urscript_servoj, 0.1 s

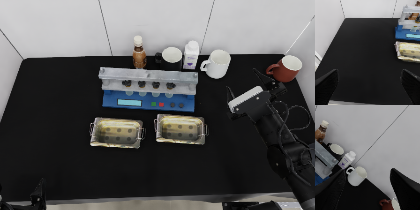R joints 6 50 -35 0 -2 -41, 312 -268 293, 98 12 -15, 19 -75 63, 74. L joints 1 0 -28 1 62 1, 109 312 191, 85 4 -53, 3 -100 -3, 101. Camera -1 -10 755, 49 -5 -87, -7 -100 2
servoj([0.1022, 0.8710, -0.6113, 0.0071, -0.0342, -0.7082]) # right
rq_move(68) # right
servoj([0.0150, -0.0038, -0.4849, 0.0236, 1.0831, 0.0091]) # left
rq_move(0) # left

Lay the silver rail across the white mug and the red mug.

servoj([0.1867, 0.9898, -0.6292, 0.2064, -0.2009, -0.9730]) # right
rq_move(83) # right
